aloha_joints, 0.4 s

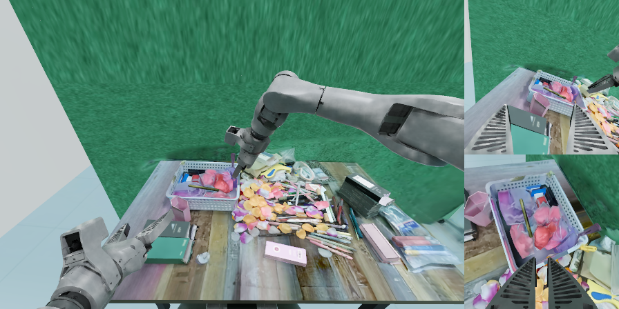R joints 10 -27 -79 -89 56 -72 15, 475 16 164, 31 27 -91, 89 -42 18, 21. L joints 142 -16 -9 -167 -17 31 -11, 207 256 214, 92 -1 -39, 12 -95 30, 119. Base. Camera -117 25 638, 84 1 -54, 1 -100 0
[2.478, -0.284, -0.165, -2.916, -0.295, 0.546, -0.187, 0.99, 0.168, -0.467, -1.387, -1.555, 0.976, -1.257, 0.267, 0.18, 0.000, 0.000, 0.000]

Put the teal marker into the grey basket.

[2.478, -0.284, -0.165, -2.916, -0.295, 0.546, -0.187, 0.99, 0.008, -0.712, -1.172, -1.701, 1.552, -1.379, -0.372, 0.19, 0.000, 0.000, -0.001]
